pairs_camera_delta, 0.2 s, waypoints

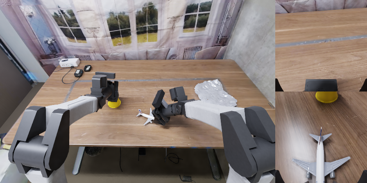R 104 150 717, -67 26 70, 40 -67 63, 43. L -147 15 766, 13 -28 95, 99 10 -11, 45. Camera 645, -2 -69 -73

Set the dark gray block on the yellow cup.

R: grip=-43 | L: position x=+0 y=+0 z=+0 grip=+26
